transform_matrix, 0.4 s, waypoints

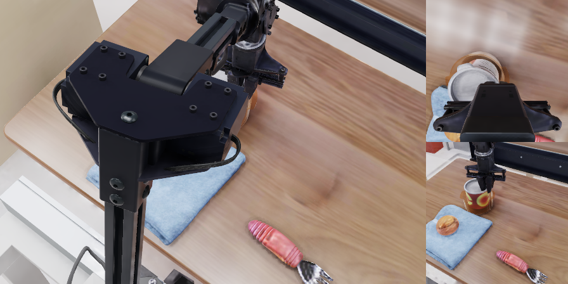R 332 69 72, 0 0 -100, 22 -98 0, 7. Camera -21 -113 619, 42 27 -87, 54 -84 0
matrix: 0.976 0.220 -0.003 0.332 0.220 -0.976 0.000 0.069 -0.003 -0.001 -1.000 0.072; gripper: 0.007

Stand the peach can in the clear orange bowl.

matrix: 0.978 0.210 -0.005 0.332 0.210 -0.978 0.003 0.068 -0.004 -0.004 -1.000 0.060; gripper: 0.028
